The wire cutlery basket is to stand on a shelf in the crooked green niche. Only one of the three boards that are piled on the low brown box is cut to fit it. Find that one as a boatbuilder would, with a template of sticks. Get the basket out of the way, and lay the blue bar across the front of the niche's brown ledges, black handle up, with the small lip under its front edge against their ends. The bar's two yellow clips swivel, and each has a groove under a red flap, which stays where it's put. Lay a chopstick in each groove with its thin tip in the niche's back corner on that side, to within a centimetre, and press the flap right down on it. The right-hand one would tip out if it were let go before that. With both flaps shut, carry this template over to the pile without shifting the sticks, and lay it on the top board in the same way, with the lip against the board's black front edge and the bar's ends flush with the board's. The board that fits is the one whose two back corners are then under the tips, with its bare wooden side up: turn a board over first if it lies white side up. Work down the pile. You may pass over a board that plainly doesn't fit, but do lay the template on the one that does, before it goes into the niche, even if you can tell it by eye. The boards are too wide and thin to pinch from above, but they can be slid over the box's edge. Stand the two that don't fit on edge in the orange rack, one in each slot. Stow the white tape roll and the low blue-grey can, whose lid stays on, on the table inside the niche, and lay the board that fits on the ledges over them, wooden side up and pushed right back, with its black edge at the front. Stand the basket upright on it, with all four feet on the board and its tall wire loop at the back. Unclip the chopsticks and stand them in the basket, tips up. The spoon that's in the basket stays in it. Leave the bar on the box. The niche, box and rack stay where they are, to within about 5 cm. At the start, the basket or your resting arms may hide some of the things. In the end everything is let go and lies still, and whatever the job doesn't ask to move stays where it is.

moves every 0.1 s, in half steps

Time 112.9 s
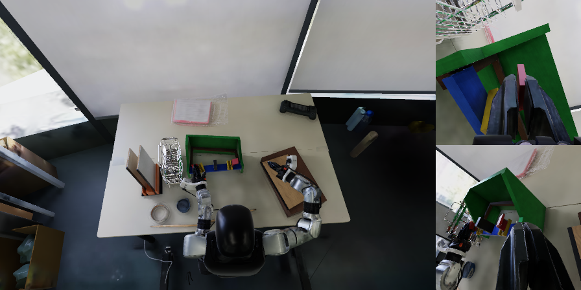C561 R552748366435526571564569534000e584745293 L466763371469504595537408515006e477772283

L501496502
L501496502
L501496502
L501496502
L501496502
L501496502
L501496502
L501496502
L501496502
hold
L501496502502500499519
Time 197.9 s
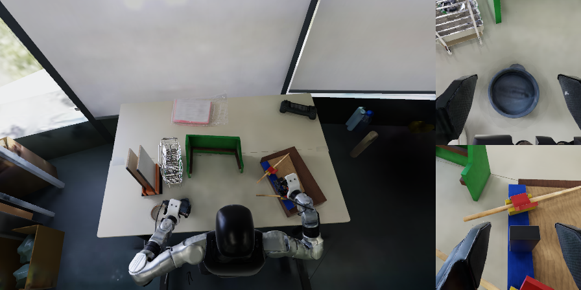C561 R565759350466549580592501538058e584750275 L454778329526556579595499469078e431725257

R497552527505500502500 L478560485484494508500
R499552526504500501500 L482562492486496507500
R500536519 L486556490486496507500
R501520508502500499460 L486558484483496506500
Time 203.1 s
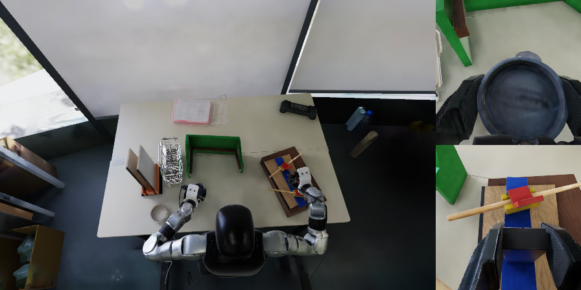C561 R581758356473553580595504530032e588744279 L474780350526547584596499471064e434749276

R581468530512508498490 L534532537493496511490
R578470529512508498490 L531534540491498512490
R577466532514508497490 L531534544489498510490
R573468531514508497490 L529536545489496510490
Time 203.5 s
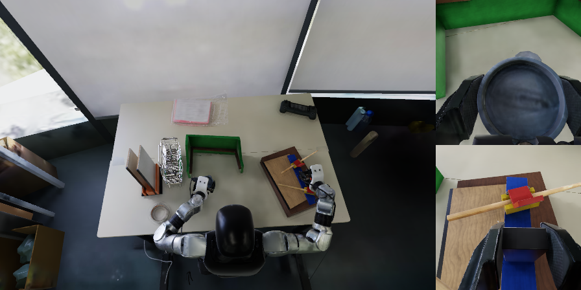C561 R595758359479553582597504522032e589740282 L484779360526546585596500470064e441756288

R554482525511504496490 L528540547486496509490
R533494520511500496490 L525540551484498510490
R519502517511498496490 L523540553484498510490
R506502517514496497490 L523542553483498511490
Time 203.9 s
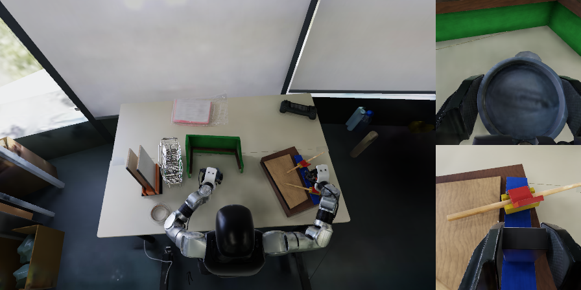C561 R602763360482554582598504519032e589740284 L494781371527548583595499470064e451758300

R500504517513496495490 L524542555482498509490
R495504517515494495490 L522542556482498509490
R495498515513496495490 L519542553484498508490
R495496510510496499490 L513542548484496508490
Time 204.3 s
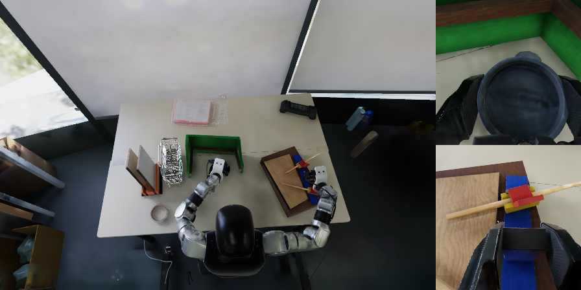C561 R602767362482552584598503520032e588743284 L503783381528553580595498468064e461755310

R496494508508496497490 L506538540486496507490
R494496508508496497490 L499534534488496508490
R494496506506498498490 L490530519492496507490
R495496504 L487532511492496507490
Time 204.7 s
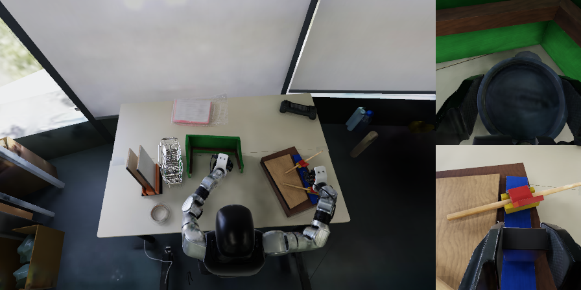C561 R601767362481550584598501521032e587743284 L506786387528556578595497469064e468752314

R495496504 L488534508494498506490
R495496504 L490534508494498506490
R495496504 L485528505494498506490
R495496504 L484526502496498506490
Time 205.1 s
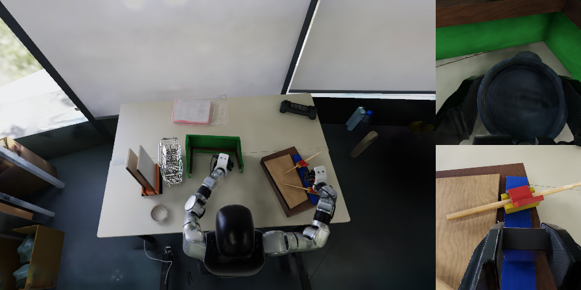C561 R601767362481550584598501521032e587743284 L507789388527557577595497469064e471752315

R495496504 L485526499496498506490
R495496504 L487528498496498506490
R495496504 L483534495494498506490
R495496504 L483530495494498506490
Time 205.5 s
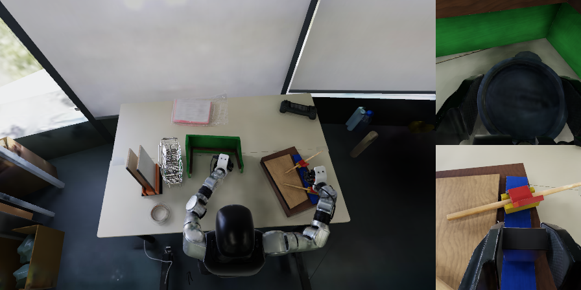C561 R601767362482550584598501521032e587743284 L507791388527557578595497469064e472752315

R495498504 L484524497496498506490
R495498504 L483520495493498505490
R495496504 L485520493493498505490
R495496504 L485520493493500505490
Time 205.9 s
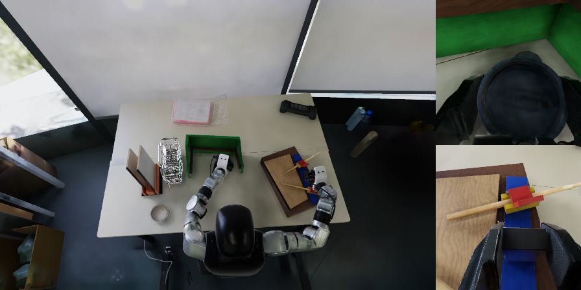C561 R601767362482550584598501521032e587743284 L507791389528556578595497469064e472752315

R495498504 L485520493494500506490
R495498504 L483520493492498507490
R495496504 L483520493492498507490
R495496504 L485520493491498505490
R495498504 L485520493493498505490
R495498504 L485520493493498505490
R495496504 L485520493493498505490
R495498504 L483520493494498506490
R495496504 L483520493493498505490
R495498504 L485520493493498505490
R495496504 L487520494493498505490
R489502504506498498490 L485524495494498506490
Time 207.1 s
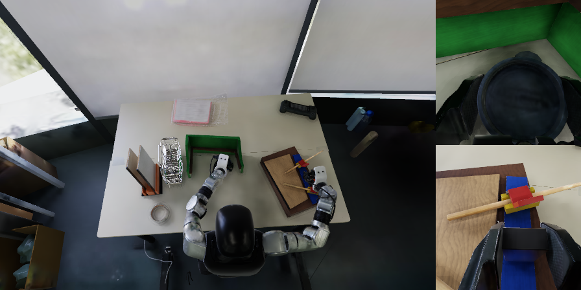C561 R601767362482550585598500521032e587743284 L507791389528555578595497469064e472752315

R480506503506496494490 L485530493494498506490
R472506506504488494490 L485530493492498507516
R467506508502480499490 L486530490491500505516
R463506509499476503490 L485528488489500506513
